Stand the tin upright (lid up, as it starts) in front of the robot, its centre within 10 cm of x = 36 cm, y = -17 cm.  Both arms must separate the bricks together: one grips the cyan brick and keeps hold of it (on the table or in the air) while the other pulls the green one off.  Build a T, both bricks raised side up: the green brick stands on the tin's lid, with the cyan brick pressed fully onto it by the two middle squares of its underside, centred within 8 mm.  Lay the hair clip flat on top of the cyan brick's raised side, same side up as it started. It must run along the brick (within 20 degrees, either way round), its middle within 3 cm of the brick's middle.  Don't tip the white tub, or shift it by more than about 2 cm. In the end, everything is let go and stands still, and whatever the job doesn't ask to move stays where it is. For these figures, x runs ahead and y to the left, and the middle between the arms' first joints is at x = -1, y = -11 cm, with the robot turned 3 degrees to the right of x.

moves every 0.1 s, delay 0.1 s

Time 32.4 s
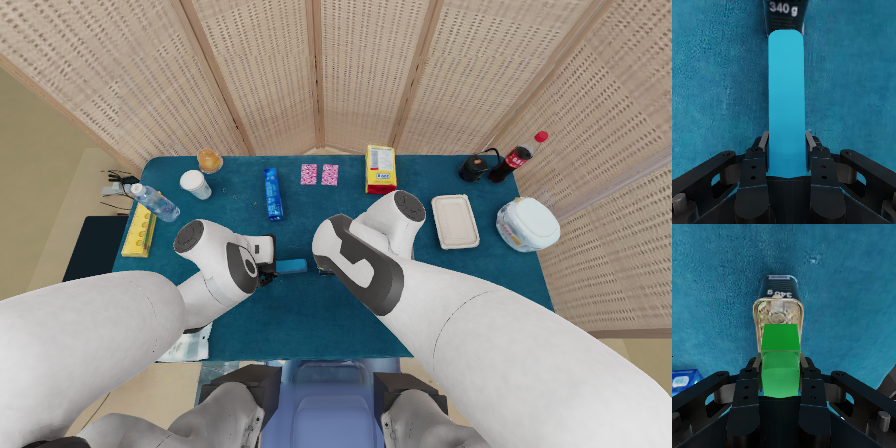C569 R496684292460591495510499400029e544551209 L452701288528596502510499400029e433552216

R499501502
R499501502
R498508503501498500490
R496516504
R496520504
R496522506
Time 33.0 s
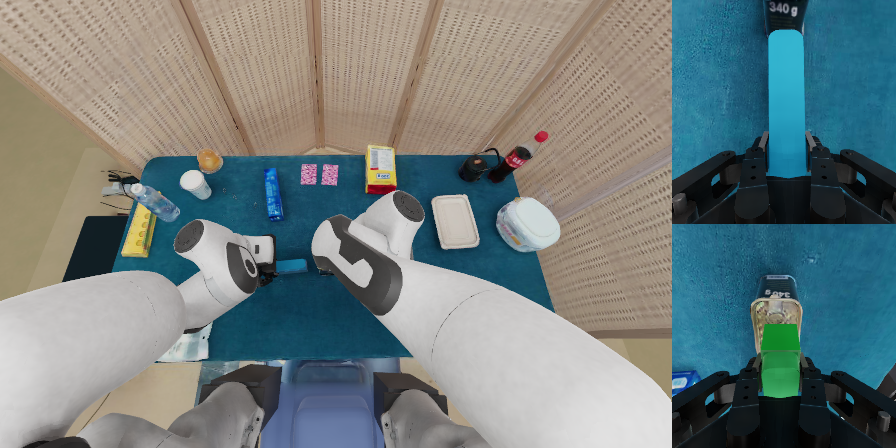C569 R496687291461592494510498401029e543552211 L452701288528596502510499400029e433552216

R496519508
R496514509502498501490
R495509509502498502490
R495506509503498502490
R496504509503499502490
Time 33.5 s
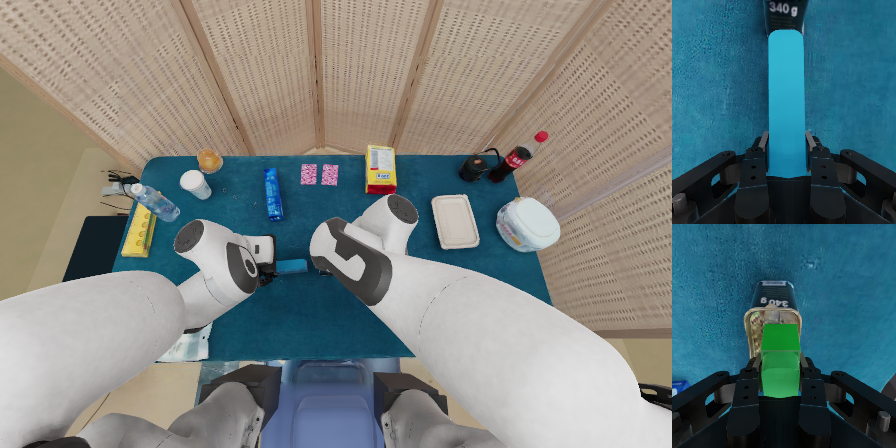C569 R496690291461592493511497401029e542553214 L452701288528596502510499400029e433552216

R496504508503499502490
R496504508503499502522
R497504507502499502522
R498504505501499501522
R498503502501500500514
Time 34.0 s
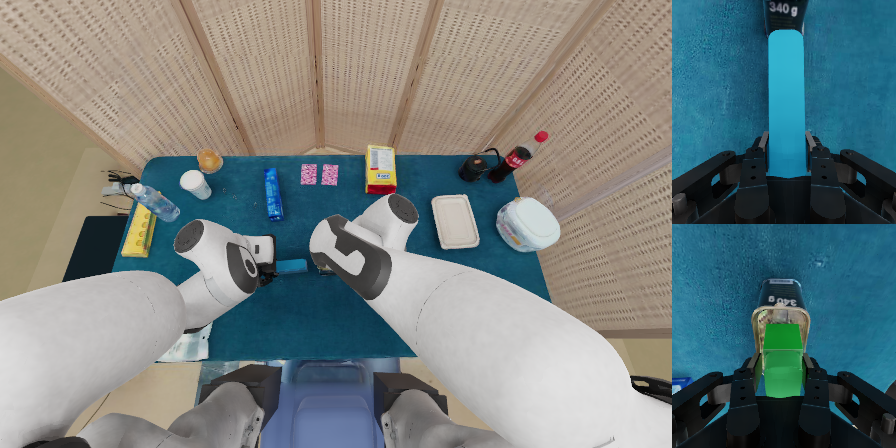C569 R495691293460591494512499401048e542554215 L452701288528596502510499400029e433552216

R499501501501500500505
hold
R499498499
R500498499
R500498499
